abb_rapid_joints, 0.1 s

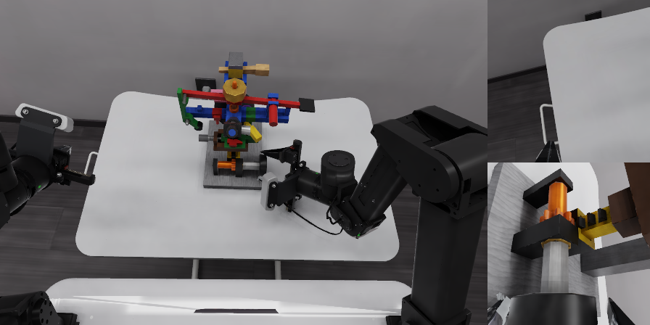R joints 23 124 29 71 -30 -76, 343 -65 61, 53 77 -37, 58 -1 82, 65. L joints 9 51 24 -8 9 21, 302 317 185, 79 -5 -60, -20 -96 -19, 0. Camera 0 -1 700, 48 -2 -88, 1 -100 3
T_ROB_R: MoveAbsJ [23.5,124.1,29.0,70.8,-29.5,-75.7], vmax, fine, tool0;
T_ROB_R: g_MoveTo 65.2;
T_ROB_L: MoveAbsJ [8.7,51.4,24.1,-7.6,9.0,20.9], vmax, fine, tool0;
T_ROB_L: g_MoveTo 0.0;

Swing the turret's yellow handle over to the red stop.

T_ROB_R: MoveAbsJ [22.8,122.9,27.5,70.7,-29.8,-75.3], vmax, fine, tool0;
T_ROB_R: g_MoveTo 66.1;
